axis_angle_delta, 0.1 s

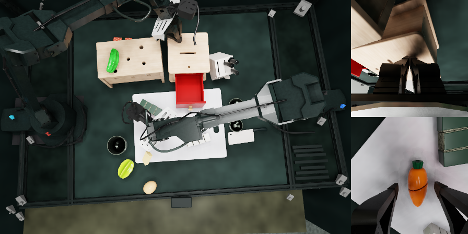R -66 80 41, 9 13 -99, 76 -65 -2, 55. L 243 -15 109, -33 -44 -83, 89 -43 -13, 0. Camera -120 19 734, 14 -1 -99, -6 -100 0

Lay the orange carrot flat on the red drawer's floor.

right position: 0.2 -0.2 -1.4; rotation: -0.89 -0.24 -0.38 1.5; gripper: 5.5
left position: -0.2 0.3 -1.2; rotation: 0.92 0.25 -0.31 1.6
